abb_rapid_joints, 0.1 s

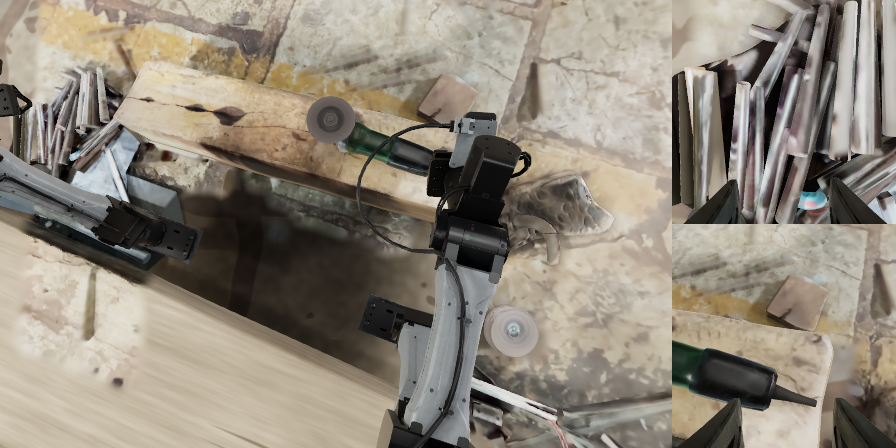R joints 4 65 56 -38 -7 -8, 322 -263 209, 67 18 -72, 26 -96 0, 45. L joints 72 120 89 -40 11 46, 175 744 46, 28 23 -93, 43 -90 -9, 44. Camera 93 -202 872, 7 14 -99, 34 -93 -10
T_ROB_R: MoveAbsJ [4.4,65.3,55.9,-37.7,-7.4,-7.9], vmax, fine, tool0;
T_ROB_R: g_MoveTo 44.6;
T_ROB_L: MoveAbsJ [72.2,120.4,88.6,-40.2,11.4,45.7], vmax, fine, tool0;
T_ROB_L: g_MoveTo 44.0;

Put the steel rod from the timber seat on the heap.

Stop;
